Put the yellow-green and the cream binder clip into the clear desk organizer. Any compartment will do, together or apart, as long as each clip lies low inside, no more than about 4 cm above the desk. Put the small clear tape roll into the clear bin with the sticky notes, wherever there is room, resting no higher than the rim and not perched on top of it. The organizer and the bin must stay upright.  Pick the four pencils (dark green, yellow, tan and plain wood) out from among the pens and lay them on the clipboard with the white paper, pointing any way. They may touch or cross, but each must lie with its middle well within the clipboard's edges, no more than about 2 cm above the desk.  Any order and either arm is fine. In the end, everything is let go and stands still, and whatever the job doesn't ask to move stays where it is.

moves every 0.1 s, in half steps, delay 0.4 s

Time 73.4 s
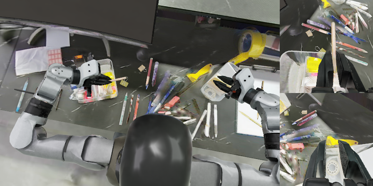C577 R565655297440554560573504569019e588623225 L477656295580560506514492401006e427625248

R375524482491454478500 L571552501511534523496
R401532485494460481500 L573540496511528519496
R417536488494464484500 L568528493509520513496
R447540494496476489500e465526545 L552512494505510507496
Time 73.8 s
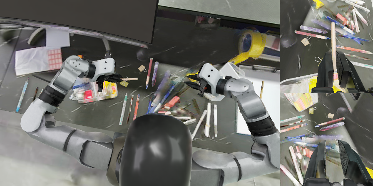C577 R538655295429562535545501589019e586627237 L487660297577564495498495400005e431629258

R469538500499488493500 L541502498505504503496
R488522503 L523496502506500501496
R490506502 L513492504507500499496
R491498500 L505488507507502499496
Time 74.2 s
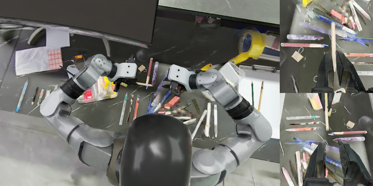C577 R520660293430569515522501598019e580630252 L501667295570570485482497402005e438636268

R489496499 L506488505507502499496
R489494499 L505488507505502498496
R489494499 L505486507505502498496
R494494499 L505488504
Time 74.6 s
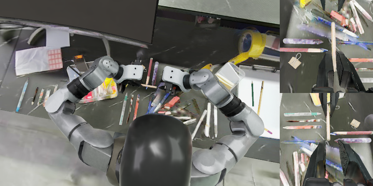C577 R519664293431572513520502598019e578633254 L504669294569571485482496402005e440638270

R496496500 L503494504
R496496500 L501496503
L501496503
hold
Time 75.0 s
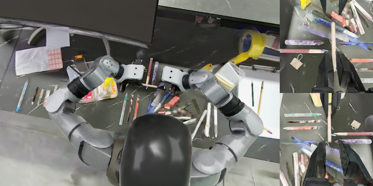C577 R518664293431571512519502598019e577633255 L504668295569571486482498402005e440637270

hold
hold
hold
R494508499
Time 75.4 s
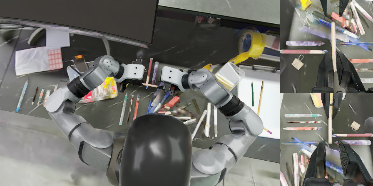C577 R517663293431571512519501598019e577633255 L505668295569571486481499402005e441637270

R485516499502504501500
R478524500
R477530502
R480526504
R487526505
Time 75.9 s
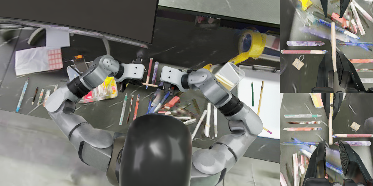C577 R517663293431571512519501598019e577633255 L505667295569571486482499402005e441637270

R492520503
R497514501
R500508500
R500506500
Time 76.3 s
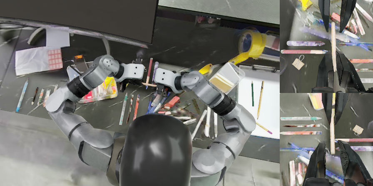C577 R512667293430570514520500598019e574637257 L505667295569571486482499402005e441637270

R500506500
R500506500
R501504498
hold
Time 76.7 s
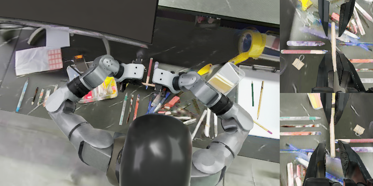C577 R511669294431571514520500598019e574638257 L505667295569571486482499402005e441637271

hold
hold
R500500500498500499481
R500500500498500499481
R500500500498500499493
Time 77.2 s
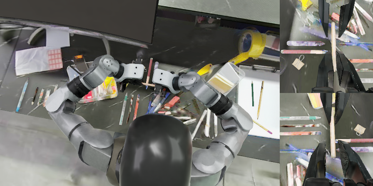C577 R511670294431571514520500598019e573638257 L505667295569571486482499402005e441637271

R500500500500500500495
R500500500500500500495
R500500500500500500495
hold
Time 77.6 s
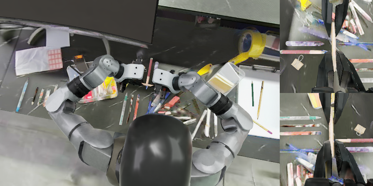C577 R511670293431571514520501598006e573638257 L505667295569571485481498402005e441637270

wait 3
L500500500503500499536
R503500499 L499500502503500499536
R520504496 L491490496498502499525
R537510493 L485482495497502501506
R570506494504516502495 L479472498499502506500
R592500498505532503495 L479466498498504508500
R612478508512546503495 L481476498501504521500
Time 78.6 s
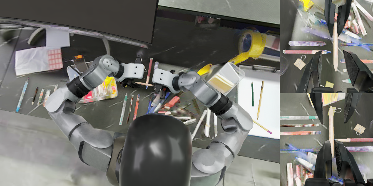C577 R511670294431571514521501598006e573638257 L505667296569571488482500402034e441637270

R616460516515552505495 L484490497502502532500
R622450524517554506495 L486514493505500545500
R623444526517554506495e521472426 L485532490505498549500
R628444524514554507495e513474433 L488544488507498550500
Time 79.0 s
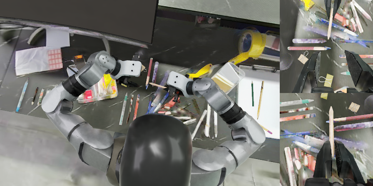C577 R527673292435573523535501594006e581636246 L501662297566574488481501402040e440633271

R637446520513556506495 L487550489510498549500
R640452510511554505495 L486548491510500549500
R637460502510554507495 L483544494510502549500
R639470489509554509495 L480538499507506550500
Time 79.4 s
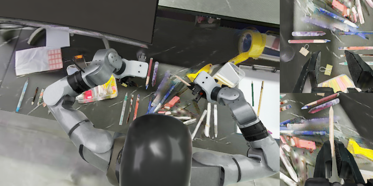C577 R550668294447570547564497577006e587631231 L500662296547588491480501402040e444628276

R641478479509554509495 L477536502507508550500
R638486467507556508495 L472534507505508549500
R635494459506556505495 L465532512505508549500
R633508447501558503495 L463528517503508548500e550464511
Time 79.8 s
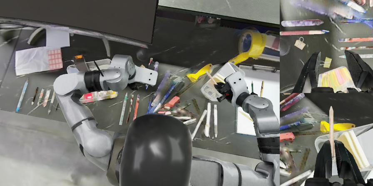C577 R574665294464569563586498551006e588626221 L500668295521598497476503403040e452624282

R633518438498558499495 L463526522503510548500e551466509
R627532430495560497495e491526478 L463528517499508544500
R624540427492560494495e492530485 L462528515500508540500
R607550430489556495495 L465522517503506535500
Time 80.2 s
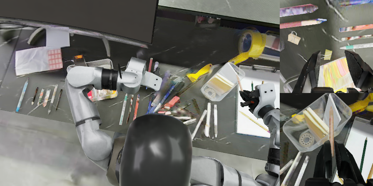C577 R598665287484566573598503519006e586627213 L497673296494600501469499405040e461620285

R594554434487550494495 L472518517505506531500
R566560450491540496495 L475518515506504525500
R546566460491532496495 L478518514506504521500e529496501
R526556475493518497495 L481518511505502513500e518496500
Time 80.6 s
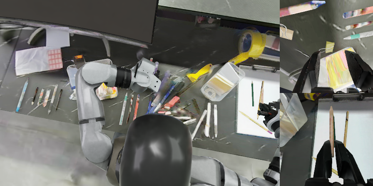C577 R618672276510568573598504483006e585632210 L492677298470595503463491407040e470616287

R515542483494508495495 L481518506503498508500
R509524486494502495495 L484512506
R505512489495500496495 L488506503
R506502492 L490502502
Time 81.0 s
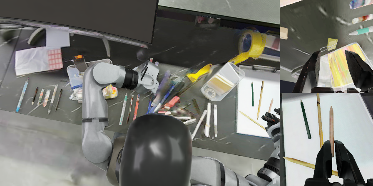C577 R628681269526570567592503461006e584637210 L489680300459591507460489409040e474617287

R506500492 L490502502
R504500491 L490502502
R503500493 L491502500
R503500495 L493502501
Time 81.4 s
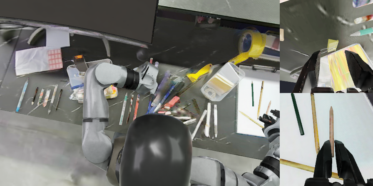C577 R630686268529571565591502458006e583640211 L488682300457590508460489409040e475617287

L495500502
hold
hold
hold
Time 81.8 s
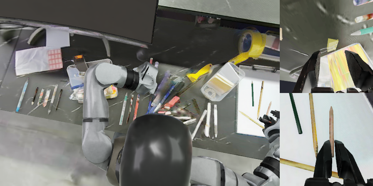C577 R630687267529571564591501458006e583640211 L487682300457590508461489409040e475617287

hold
R500498500500500500515 L505504498
R500500500500500500515 L507510495500498500500
R500500500500500500511 L504514495
L501516498
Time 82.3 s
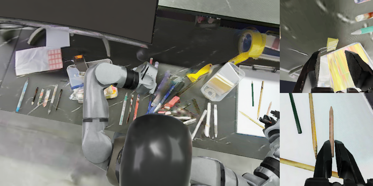C577 R630687267530571564591500458006e583640211 L487682301456589507461489408040e475617287

L497516501
L496518503
L496516503
L496514503
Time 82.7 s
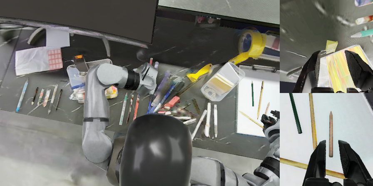C577 R630686267530571564591500458019e583640211 L487683300455589507463488408040e476618287

L496510503
L498508504
L499504502
hold
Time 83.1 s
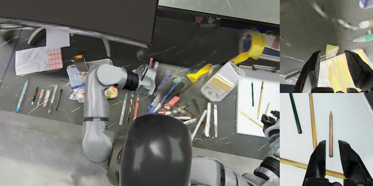C577 R630686267530571564591500458019e583640211 L486687300456589506463488408040e475621287

hold
hold
L501502498500500500460
L501502498500500500460
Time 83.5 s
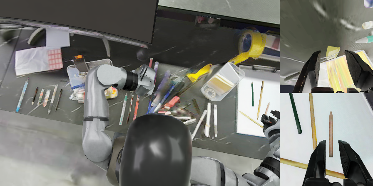C577 R630686267530571564591500458019e583640211 L485688300456589507463489408040e475622287

L499502497497500501476
L501500498497500501482
L501500498498500499482
L501500498500500500482
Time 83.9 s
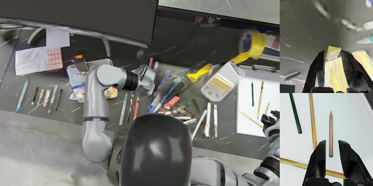C577 R630686267530571564591500458019e583640211 L485688301456589507463489408022e475622287

hold
hold
hold
hold
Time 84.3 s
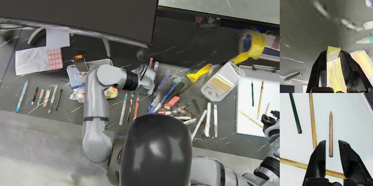C577 R630686267530571564591500458019e583640211 L485688300456589507463489408019e475621287

R500496500 L509482500499504497490
R500494500 L515464501499508497490
R500488500 L515442516497520492490
R501484503 L508430529496530485490
R501480503 L501430534493540483490
R498478504 L500434533490544484490
R498474504 L494440530491544487490
R498472504 L492440530491542487490
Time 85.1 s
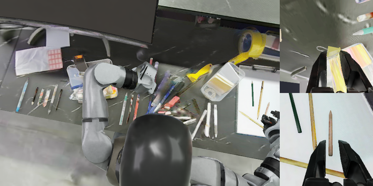C577 R630686266530572563591499458019e583639210 L487681302459591509457489410019e473616287

R497472501 L486440524492540489490
R496474500 L484438519491542491490
R497472501 L463440502493544492490
R498472499 L444444486495546491490e431474449
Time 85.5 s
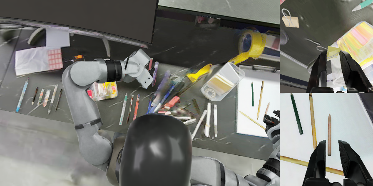C577 R630683266530572563591499458019e583638210 L486670307471595511436490424019e463607283

R497474501 L435458486496540489490e434484448
R495474502 L439478488491536491490
R496476505 L444490502489530490490
R498476504 L449488513492526489490
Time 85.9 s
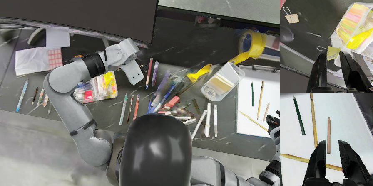C577 R630679265530572563591498458019e583636208 L480660309480597512420490441019e454603278

R497478505 L455492516492524489490
R498480504 L460494518492524489490
R498482504 L470496516492522489490
R498482504 L478498514493522488490
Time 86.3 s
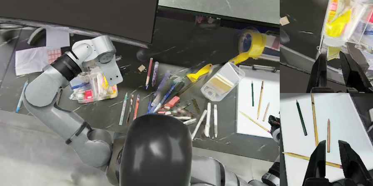C577 R630677265530572563591499458019e584634207 L470655308488599511410493457019e445602271

R498484504 L493502510493522488490
R498484504 L497504507494520490490
R498486504 L502506505497514492490
R496488503 L502508505499508493490
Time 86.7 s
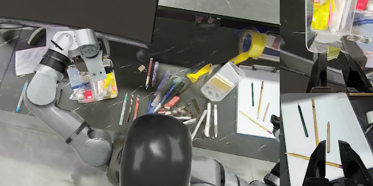C577 R630674265530572563591499458019e584633207 L461656310493600505404495471019e444605272

R496492503 L502504505e507494503
R498494504 L500500504e506492501
R498494504
R499494502
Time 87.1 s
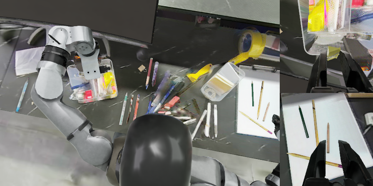C577 R630672265530571563591499458019e584632207 L460658311498600501402498482019e446607275

R499496502
L501496503
L501496503
L501496503
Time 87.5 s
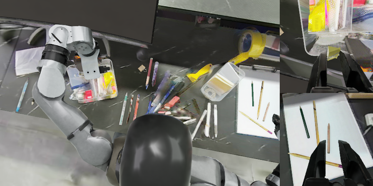C577 R630671265530571563591499458019e584631207 L460658311499600501401499484019e447606276

hold
hold
hold
hold
